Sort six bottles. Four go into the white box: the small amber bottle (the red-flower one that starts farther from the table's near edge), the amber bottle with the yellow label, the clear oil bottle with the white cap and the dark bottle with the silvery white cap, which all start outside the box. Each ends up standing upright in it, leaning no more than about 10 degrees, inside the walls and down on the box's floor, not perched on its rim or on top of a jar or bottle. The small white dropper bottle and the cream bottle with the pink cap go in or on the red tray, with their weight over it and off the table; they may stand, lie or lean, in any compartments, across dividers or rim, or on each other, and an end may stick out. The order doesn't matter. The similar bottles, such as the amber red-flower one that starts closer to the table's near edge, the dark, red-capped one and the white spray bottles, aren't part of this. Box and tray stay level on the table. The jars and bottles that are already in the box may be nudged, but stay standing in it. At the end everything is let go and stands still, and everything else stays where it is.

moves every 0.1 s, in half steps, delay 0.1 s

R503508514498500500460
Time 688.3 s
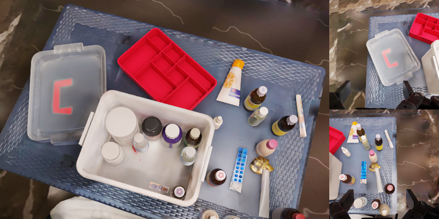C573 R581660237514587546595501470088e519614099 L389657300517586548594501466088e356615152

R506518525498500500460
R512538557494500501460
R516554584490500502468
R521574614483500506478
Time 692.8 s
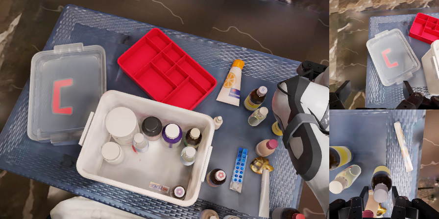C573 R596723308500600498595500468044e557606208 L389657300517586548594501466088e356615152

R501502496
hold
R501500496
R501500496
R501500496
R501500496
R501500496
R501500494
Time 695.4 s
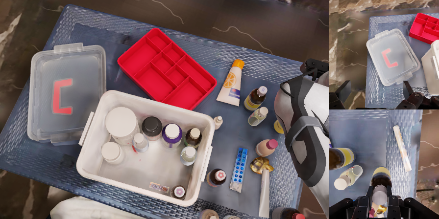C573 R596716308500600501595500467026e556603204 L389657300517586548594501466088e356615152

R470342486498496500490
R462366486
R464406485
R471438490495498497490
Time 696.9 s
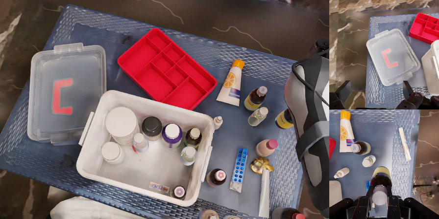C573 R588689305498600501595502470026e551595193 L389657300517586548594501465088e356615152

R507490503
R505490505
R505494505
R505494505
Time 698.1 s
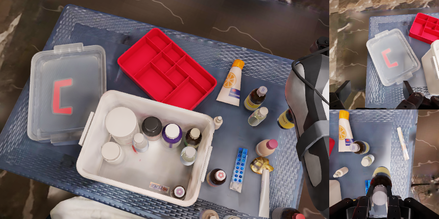C573 R588687305500600500595500470026e551595193 L389657300517586548594501465088e356615152

R503504503
R503504503
R503504503
R503504503
R503504503
R492490500
R481478496
R450452488
R423432478
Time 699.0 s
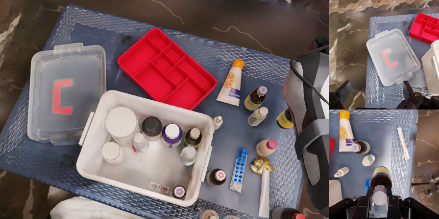C573 R587686306500600499595500470026e551595193 L389657300517586548594501465088e356615152

R390418465502498500490
R368412451
R352424442502496500490
R348440431
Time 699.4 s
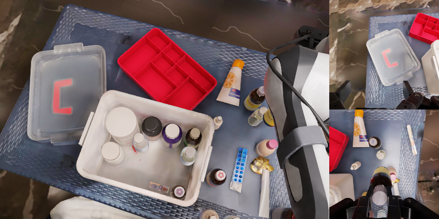C573 R572675304500600499595500470026e547592188 L389657300517586548594501465088e356615152

R347458427502496500490
R349470427
R349482427502496500490
R349488427
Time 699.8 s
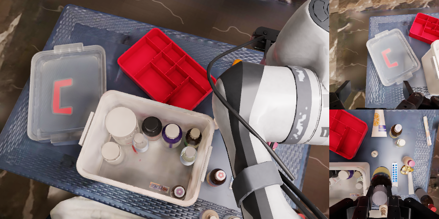C573 R548667298500600499596500472026e541589179 L389657300517586548594501465088e356615152

R349496427502496500490
R347504429
R350518431
R352530434502498502490
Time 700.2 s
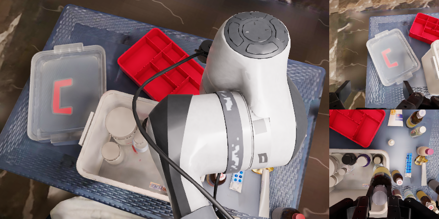C573 R524666290501600499597499474026e537587172 L389657300517586548594501465088e356615152

R362552440
R370568449503498505490
R388592455503498505490
R403610460503500505490
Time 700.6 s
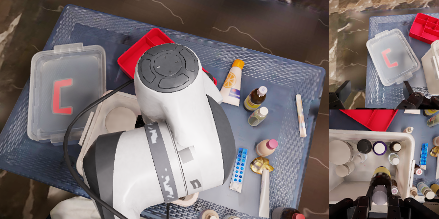C573 R502672282502600499597497476026e535587169 L389657300517586548594501465088e356615152

R424628470503500505490
R440640476503500505490
R460642484
R475638489
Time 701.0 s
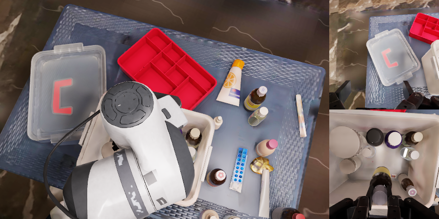C573 R490690278501600499597498477026e533588172 L389657300517586548594501465088e356615152

R488626492
R495614495
R497598497
R497584497
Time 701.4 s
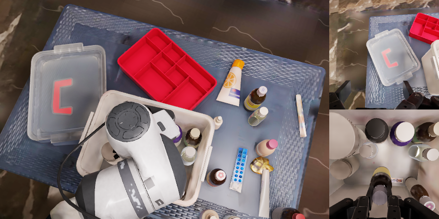C573 R488709277500600498597499477026e531589179 L389657300517586548594501465088e356615152

R497568497
R499556494
R499542494
R499530494
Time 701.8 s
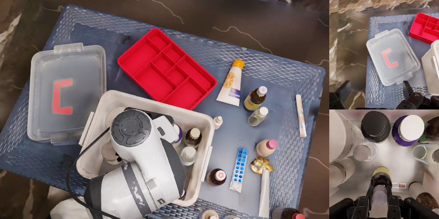C573 R488719277500600498597499477026e531591185 L389657300517586548594501465088e356615152

R501518494
R501508494
R501504494
R501502494
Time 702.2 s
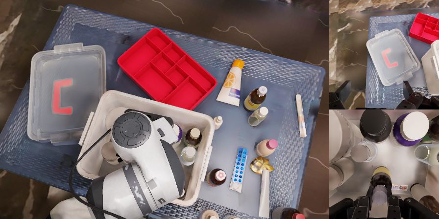C573 R488722277500600498597499477026e531592187 L389657300517586548594501465088e356615152

R501502494
R501502494
R503502493
R502502491
R502500491
R503496493
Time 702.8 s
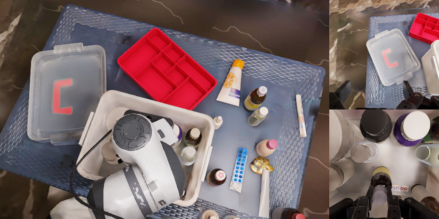C573 R487723277500600499597500477026e531592187 L389657300517586548594501465088e356615152

R503494495
R503494495
R503494495
R503494495502500500518
R503494493502500500518
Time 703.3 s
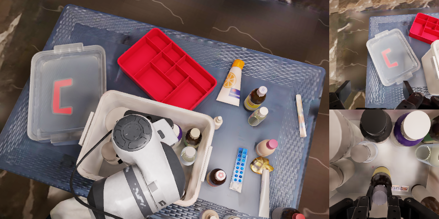C573 R487723277500600499597500477026e531592187 L389657300517586548594501465088e356615152

R503494493502500500518
R505496493500500500511
R505484493
R505472493
